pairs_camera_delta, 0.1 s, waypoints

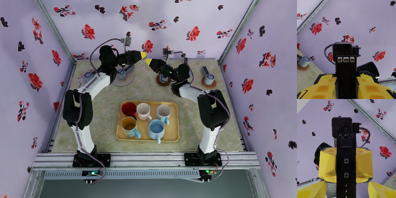R -6 -192 823, -90 -42 -12, -3 -22 97, 47. L -20 -220 816, 98 -21 -1, 3 22 -97, 19. Camera 960, 1 -51 -86

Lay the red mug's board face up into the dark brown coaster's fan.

R: position x=+2 y=-1 z=-2 rotation rx=+0.4 ry=-0.1 rz=+0.0 grip=-1 | L: position x=+0 y=+0 z=-2 rotation rx=+0.2 ry=+0.1 rz=+0.1 grip=-19
